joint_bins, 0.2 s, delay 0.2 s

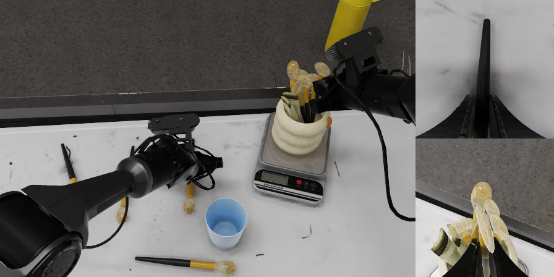R joints -1 99 -72 52 27 -65, 484 -227 211, 73 35 -59, 44 -90 2, 7. L joints -37 127 -88 18 29 -56, 444 14 14, 46 -12 -88, -3 -99 12, 12. Camera 8 -8 717, 59 -2 -81, -4 -100 0

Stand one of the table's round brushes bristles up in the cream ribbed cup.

128 130 133 140 125 115 8 127 115 135 122 135 132 0
